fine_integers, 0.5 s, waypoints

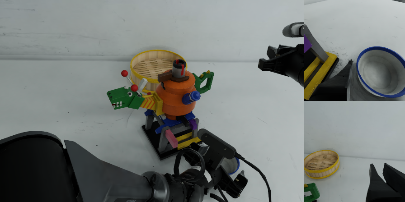R 472 -278 263, 98 6 -19, 7 -100 5, 20. L 318 -166 34, 62 -61 -49, -70 -71 1, 97. Camera 14 19 515, 74 -1 -67, 0 -100 1
47227,-27819,26308,-24172,-1391,-19951,1982,31774,-16553,3395,22415,-9162,13044,9717

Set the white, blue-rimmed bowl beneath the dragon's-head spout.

47228,-27829,26308,-24169,-1381,-19948,1960,31710,-16524,3194,22458,-9367,12941,9768
